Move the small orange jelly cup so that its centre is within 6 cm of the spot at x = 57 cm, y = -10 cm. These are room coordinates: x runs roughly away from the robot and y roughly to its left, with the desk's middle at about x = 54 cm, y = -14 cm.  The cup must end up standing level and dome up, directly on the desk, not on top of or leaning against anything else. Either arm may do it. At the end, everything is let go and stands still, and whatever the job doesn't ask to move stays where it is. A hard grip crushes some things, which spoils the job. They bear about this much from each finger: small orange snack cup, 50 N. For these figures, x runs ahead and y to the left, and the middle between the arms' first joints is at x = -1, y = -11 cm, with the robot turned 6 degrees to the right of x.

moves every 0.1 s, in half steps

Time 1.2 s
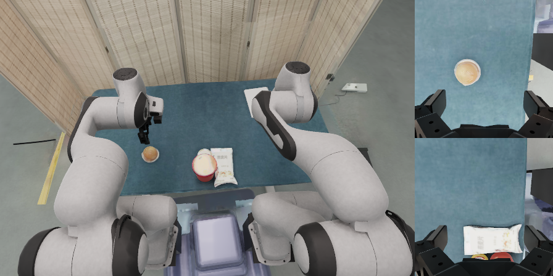C560 R560703378499600500502500400085e565620258 L436705375497600498505498400085e441620256

L492520508
L483542515
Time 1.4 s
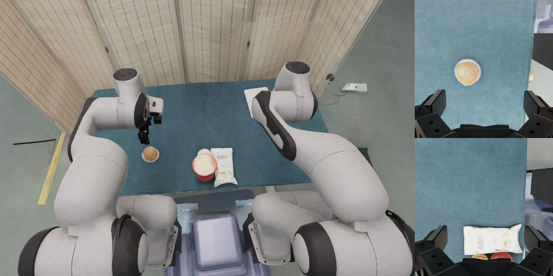C560 R560703378499600500502500400085e565620258 L435707376498600498505498400085e441619258

L473562523
L473566527
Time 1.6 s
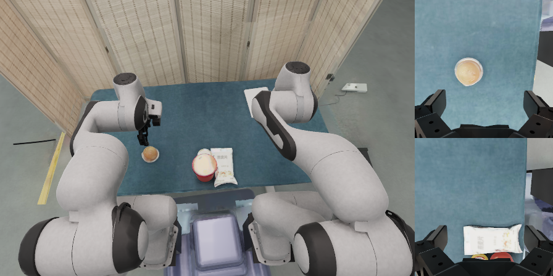C560 R560703378499600500502500400085e565620258 L432714378498600498505498400085e441617262

L473562527
L473564525500500498500
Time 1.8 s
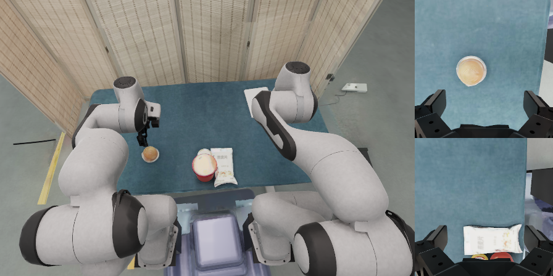C560 R560703378499600500502500400085e565620258 L430720380498600498505498400085e440615268

L473562523
L475564523
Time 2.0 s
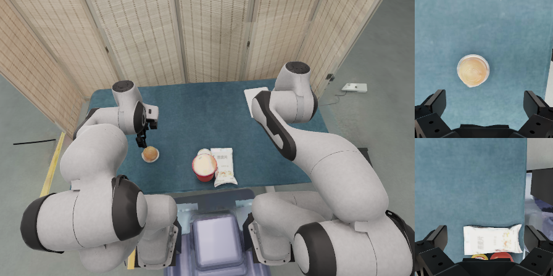C560 R560703378499600500502500400085e565620258 L427727382499600498505498400085e440614275

L477564523
L479566521
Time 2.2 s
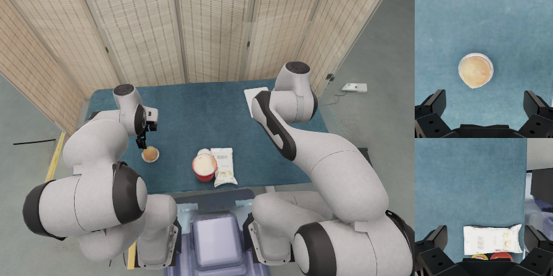C560 R560703378499600500502500400085e565620258 L425733384499600498505498400085e439613281

L479568519
L481568517
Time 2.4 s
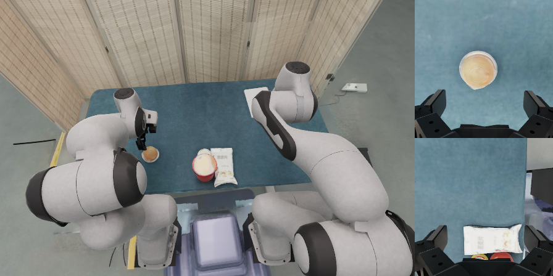C560 R560703378499600500502500400085e565620258 L423740386499600498505498400085e438612289

L483570515
L485566513
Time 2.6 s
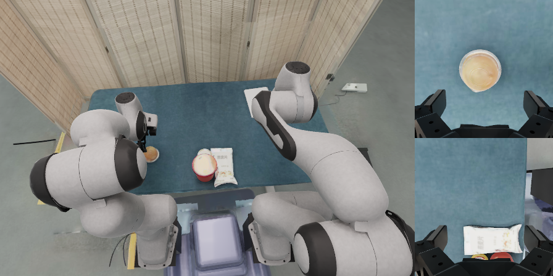C560 R560703378499600500502500400085e565620258 L422746387499600498505498400085e437612295

L489558512500500498500
L492540508
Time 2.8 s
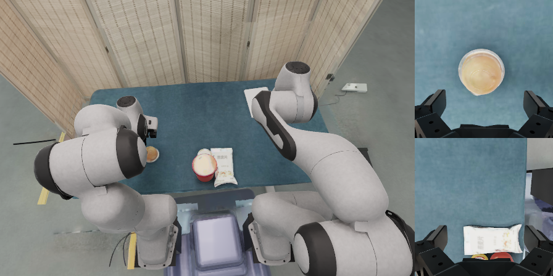C560 R560703378499600500502500400085e565620258 L421753388499600498505498400085e436612302

L494532506
L498528504
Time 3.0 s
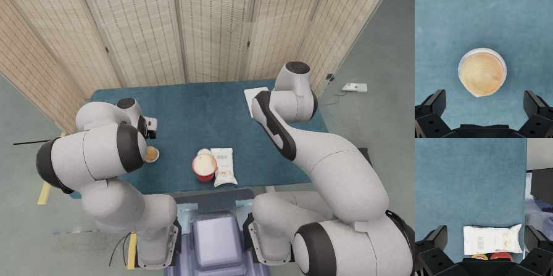C560 R560703378499600500502500400085e565620258 L420756388499600498505498400085e436613306

L500530504
L500528504
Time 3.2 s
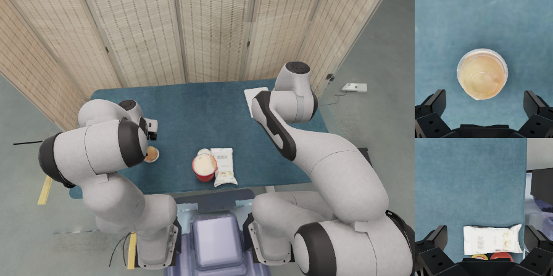C560 R560703378499600500502500400085e565620258 L420759388499600498505498400085e436614309

L500516504
L500512504
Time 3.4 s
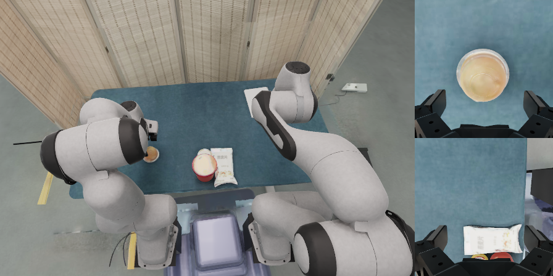C560 R560703378499600500502500400085e565620258 L420760389499600498505498400085e435614311

L500512502
L500518502
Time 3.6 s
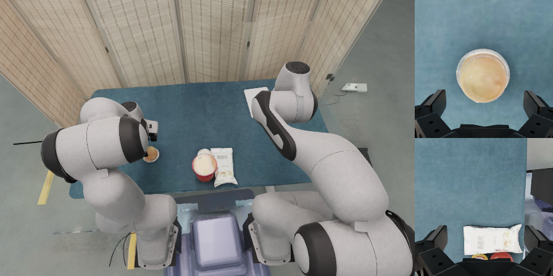C560 R560703378499600500502500400085e565620258 L420761389499600498505498400085e435614312

L500518502
L500514502
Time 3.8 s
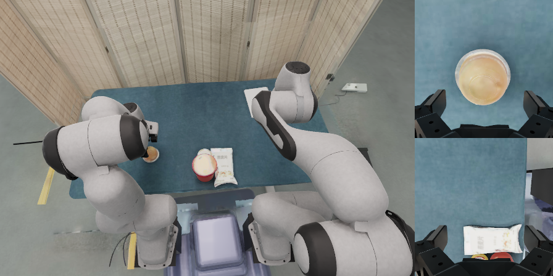C560 R560703378499600500502500400085e565620258 L420763389499600498505498400085e435615313

L500508502
hold
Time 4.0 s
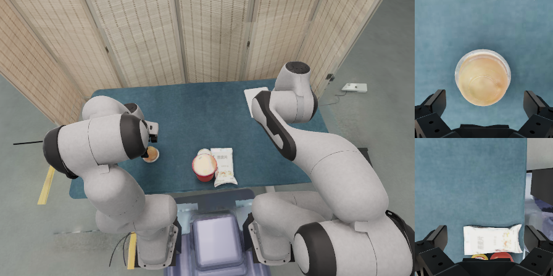C560 R560703378499600500502500400085e565620258 L420764389499600498505498400085e435615314

hold
hold
L502518504
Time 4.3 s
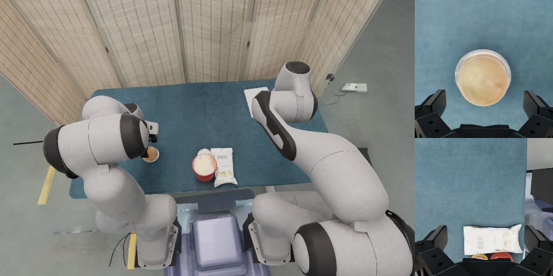C560 R560703378499600500502500400085e565620258 L420764389500600498505498400085e435615315

L504534506500500498500
L504552506
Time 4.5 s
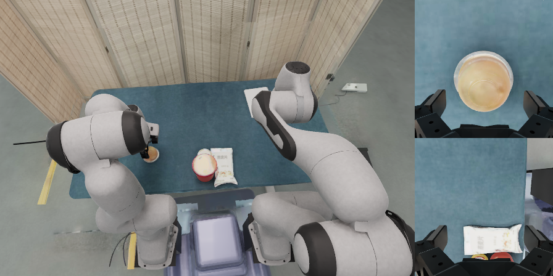C560 R560703378499600500502500400085e565620258 L420768389500600498505498400085e435616319

L502554506
L500548504
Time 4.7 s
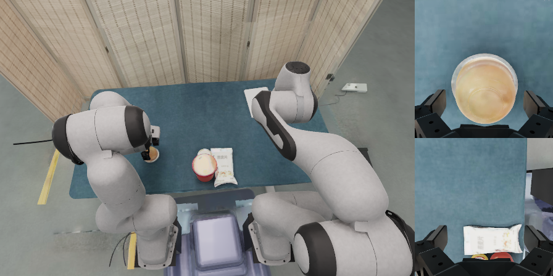C560 R560703378499600500502500400085e565620258 L420774389500600498505498400085e434619325

L500540502
L500524502
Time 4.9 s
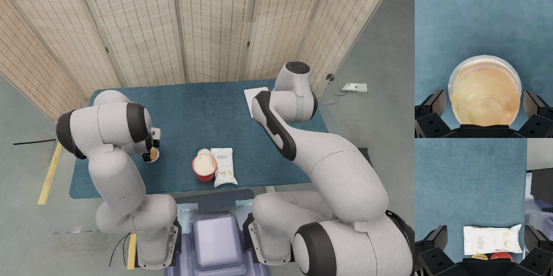C560 R560703378499600500502500400085e565620258 L420777389500600498505498400085e434621329

L500514502
L500504502500500498460
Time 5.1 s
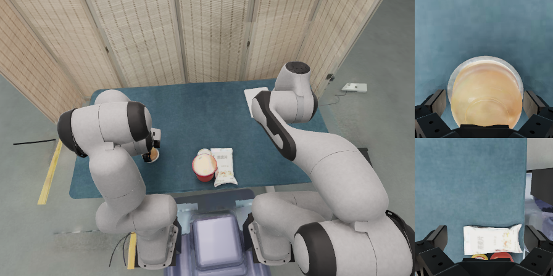C560 R560703378499600500502500400085e565620258 L420778390500600498505498400083e434621330

L500502500500500498460
L500502500500500500460
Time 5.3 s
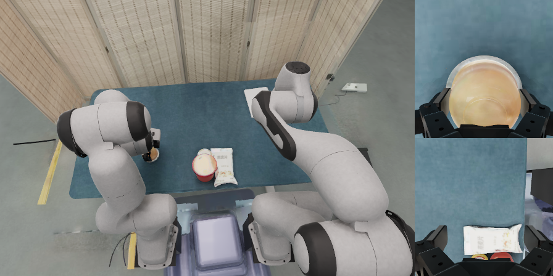C560 R560703378499600500502500400085e565620258 L420778390501600498505498400072e434621330

L502502500500500500468
L502502500500500500469
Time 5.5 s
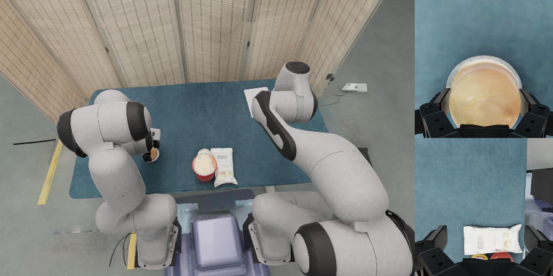C560 R560703378499600500502500400085e565620258 L420778390501600498505498400071e434621330

L502502500500500500469
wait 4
L502490500
L502478500
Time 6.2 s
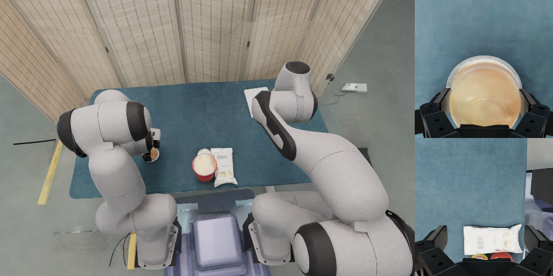C560 R560703378499600500502500400085e565620258 L420778390501600498505498400071e434621330

L502458498
L498442498
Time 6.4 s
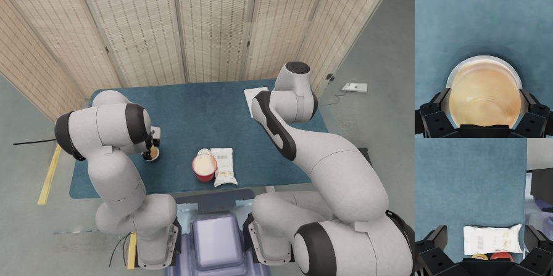C560 R560703378499600500502500400085e565620258 L421774390501600498505498400071e434619326

L496446496
L498456498
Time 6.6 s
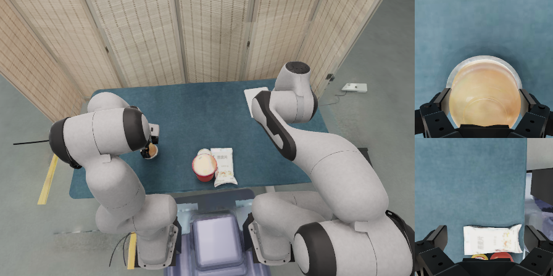C560 R560703378499600500502500400085e565620258 L420769390501600498505498400071e435617321

L500478498
L500490498
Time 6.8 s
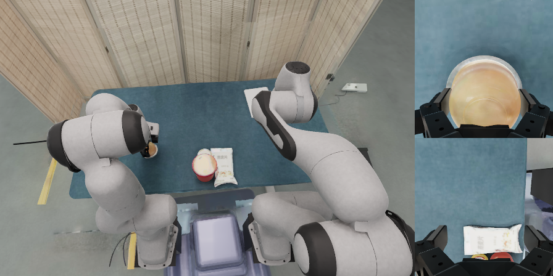C560 R560703378499600500502500400085e565620258 L421767390501600498505498400071e435616318

hold
hold
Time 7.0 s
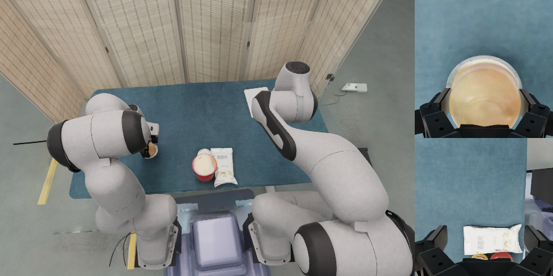C560 R560703378499600500502500400085e565620258 L421767390501600498505498400071e435616318

L498496500
L498496500
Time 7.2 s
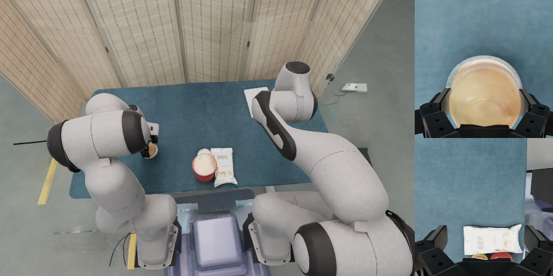C560 R560703378499600500502500400085e565620258 L421767390501600498505498400071e435616318

hold
hold
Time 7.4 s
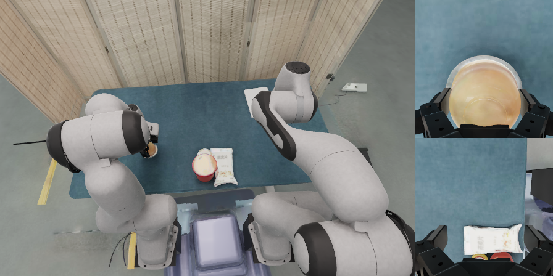C560 R560703378499600500502500400085e565620258 L420767390501600498505498400071e435616318

hold
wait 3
L517500515
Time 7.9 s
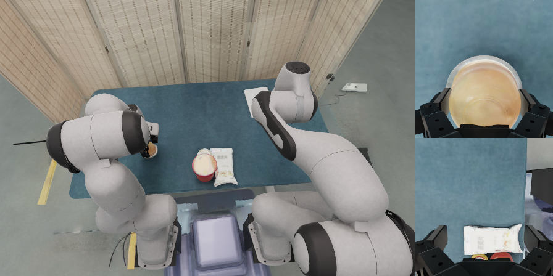C560 R560703378499600500502500400085e565620258 L420766390501600498505498400071e435616318

L537500528
L554502543
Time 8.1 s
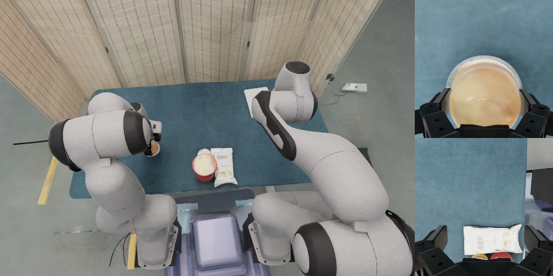C560 R560703378499600500502500400085e565620258 L425766393501600498505498400071e436616319

L556504547
L554504547
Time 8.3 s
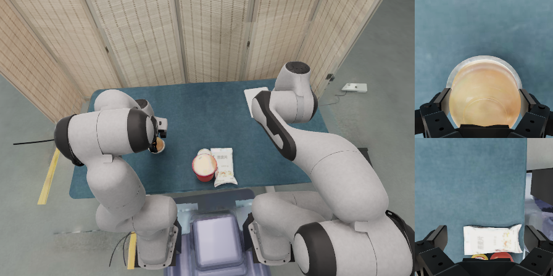C560 R560703378499600500502500400085e565620258 L430766396501600498505498400071e437617321

L556502547
L556502545
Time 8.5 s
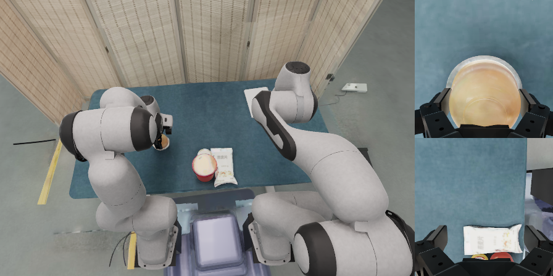C560 R560703378499600500502500400085e565620258 L437766402501600498505498400071e439618325

L554502545
L554502547
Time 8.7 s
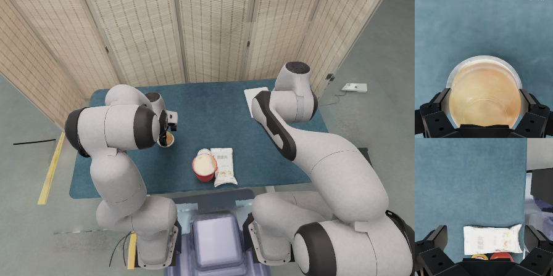C560 R560703378499600500502500400085e565620258 L441766405501600498505498400071e440619327

L556502545
L558502547
